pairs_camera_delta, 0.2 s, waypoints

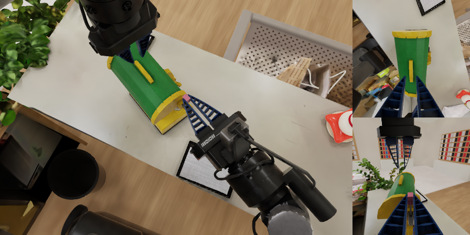R 27 -31 538, -63 -74 24, 78 -61 14, 10. L -79 -122 525, 3 29 96, 79 -59 16, 19. Camera 758, 0 -29 -96

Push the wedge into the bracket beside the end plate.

R: position x=+1 y=+0 z=-1 rotation rx=+0.0 ry=-0.1 rz=+0.2 grip=-10 | L: position x=+0 y=+0 z=+0 grip=+1
